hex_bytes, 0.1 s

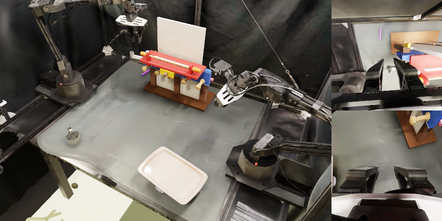R 197 641 746, -39 82 42, 71 -2 70, 29. L -140 599 1151, 18 97 18, 87 -7 -48, 24. Camera 855, 0 68 74, 100 0 0

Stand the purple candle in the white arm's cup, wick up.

80080080080080080083188075291481F8397E7972
